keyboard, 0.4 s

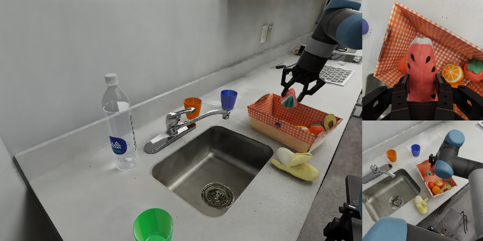R 389 303 678, -19 98 11, 88 22 -43, 39. Camera 457, -1 51 86, 100 1 0

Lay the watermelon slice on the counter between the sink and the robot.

> a85 r10 s90 q16 x39
